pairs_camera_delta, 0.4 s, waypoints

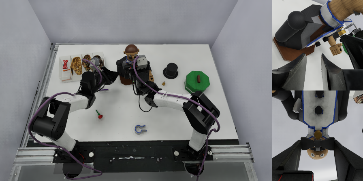R -10 -133 952, -21 -83 52, -98 18 -10, 69. L -115 -97 979, 53 -67 52, 69 -2 -73, 27. Camera 962, 3 -50 -87

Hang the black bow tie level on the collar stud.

R: position x=+0 y=+0 z=+0 rotation rx=+1.6 ry=-1.6 rz=+0.4 grip=-41 | L: position x=+0 y=-1 z=-1 rotation rx=+0.2 ry=+0.1 rz=+0.0 grip=+1
